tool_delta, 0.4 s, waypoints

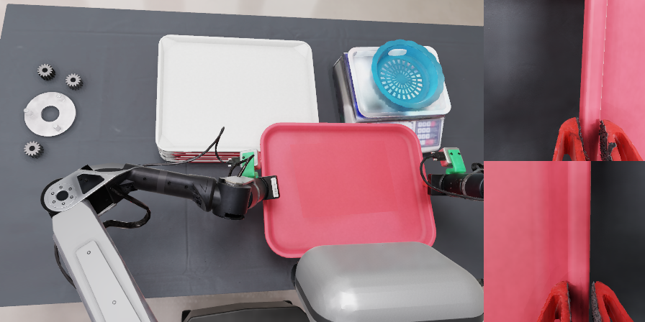R 599 833 195, -1 96 28, 100 0 4, 9. L 160 838 179, 43 85 30, 89 -46 4, 9. Camera 1010, 12 95 28, 99 -13 0

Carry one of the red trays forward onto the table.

R426568506500500500491 L417551530500499500491
